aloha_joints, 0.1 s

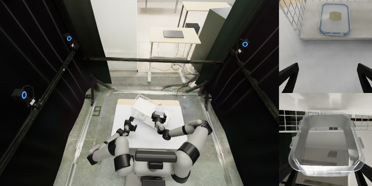R joints -75 36 -118 -110 -107 48 -81, 447 -100 292, 94 -18 -28, 19 98 0, 81. L joints 3 56 -33 -116 37 18 6, 428 151 86, 68 -38 -63, -48 -88 1, 89. Camera -111 67 1291, 62 2 -79, 4 -100 0
[0.048, 0.974, -0.575, -2.020, 0.640, 0.308, 0.108, 0.99, -1.315, 0.625, -2.068, -1.924, -1.873, 0.836, -1.412, 0.91]

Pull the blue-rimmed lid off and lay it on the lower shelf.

[0.044, 0.979, -0.571, -2.015, 0.637, 0.301, 0.092, 1.00, -1.236, 0.629, -2.048, -1.908, -1.950, 0.822, -1.447, 0.60]
